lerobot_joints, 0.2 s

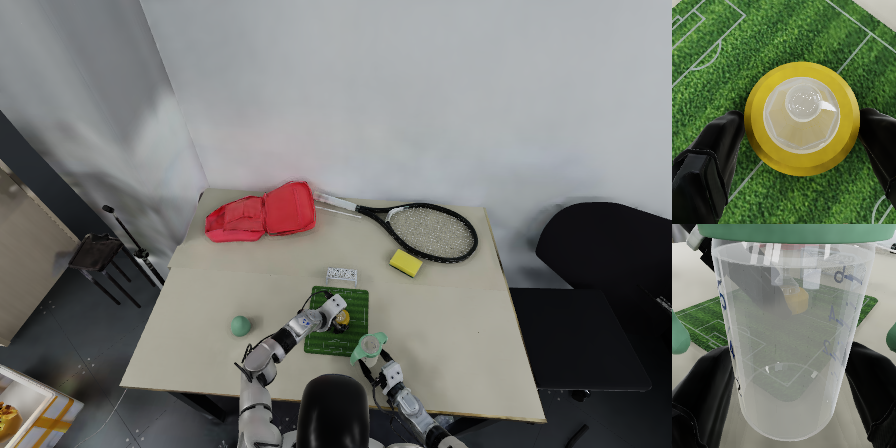R joints -13 -56 48 -2 44 -34 2, 276 -94 48, 78 62 -7, 62 -79 -1, 59. L joints -77 30 -60 34 -56 41 -15, 394 2 22, 42 -51 -75, -76 -65 2, 60. Camera -45 6 1042, 63 2 -78, 6 -100 2
{"right_j1.pos": -13.1, "right_j2.pos": -55.9, "right_j3.pos": 48.4, "right_j4.pos": -2.1, "right_j5.pos": 44.2, "right_j6.pos": -33.9, "right_j7.pos": 1.5, "right_grip.pos": 72, "left_j1.pos": -76.5, "left_j2.pos": 29.9, "left_j3.pos": -60.2, "left_j4.pos": 34.4, "left_j5.pos": -56.5, "left_j6.pos": 41.1, "left_j7.pos": -15.1, "left_grip.pos": 74}

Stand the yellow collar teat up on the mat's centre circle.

{"right_j1.pos": -13.1, "right_j2.pos": -55.9, "right_j3.pos": 48.4, "right_j4.pos": -2.1, "right_j5.pos": 44.2, "right_j6.pos": -33.9, "right_j7.pos": 1.5, "right_grip.pos": 22, "left_j1.pos": -76.6, "left_j2.pos": 29.9, "left_j3.pos": -60.6, "left_j4.pos": 34.8, "left_j5.pos": -56.0, "left_j6.pos": 41.0, "left_j7.pos": -15.1, "left_grip.pos": 24}
